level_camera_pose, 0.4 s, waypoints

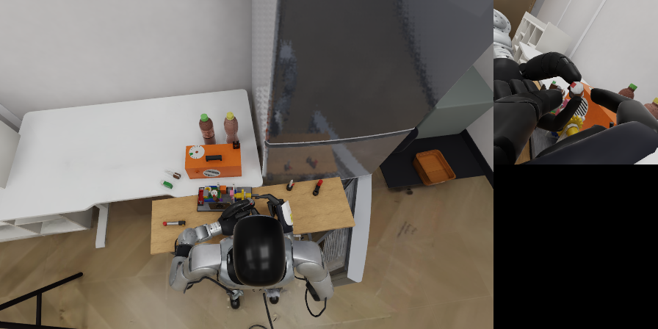R 26 957 334, -93 -16 32, 35 -53 77, 34, tips -19 98 189, -19 145 197, -18 101 111, -37 101 107, -57 105 101. L 9 954 342, 55 -67 51, 67 71 21, 16, tips 9 104 187, 12 136 192, 12 102 112, 31 108 109, 50 113 101. Camera 1120, -1 89 46, 100 1 0
R507739334407484532535447577034t500500500i500500500m500500500r500500500l500500500 L502739336555433551567571521016t500500500i500500500m500500500r500500500l500500500

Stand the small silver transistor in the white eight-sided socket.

R503739336406485532535446577035t500501500i500499500 L502739336555433550568571521000t500499500
